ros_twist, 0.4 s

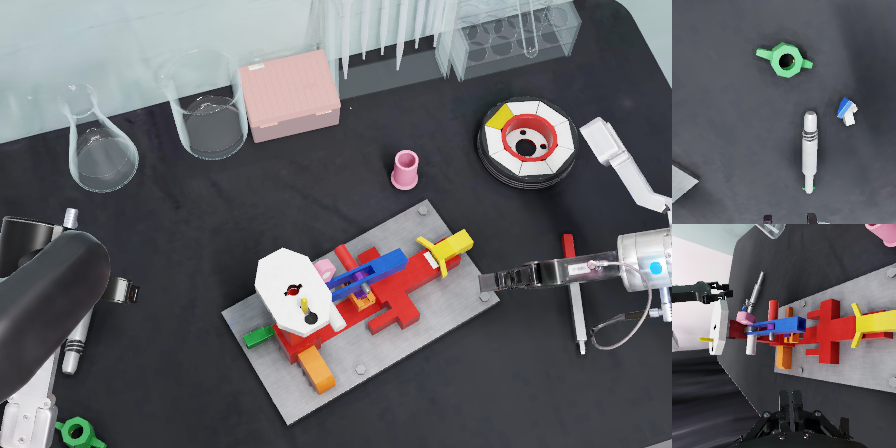R 440 -161 135, 23 87 -43, 23 -48 -84, 4. L 535 245 113, 31 -4 -95, 37 93 8, 33. Camera 93 86 1089, 42 -10 -90, -23 -97 0

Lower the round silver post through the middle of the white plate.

right_twist: {linear: {x: 0.001, y: -0.001, z: 0.002}, angular: {x: 0.00, y: -0.01, z: 0.00}}
right_gripper: {position: 0.004}
left_twist: {linear: {x: 0.034, y: 0.054, z: -0.074}, angular: {x: 0.06, y: 0.06, z: 0.06}}
left_gripper: {position: 0.034}
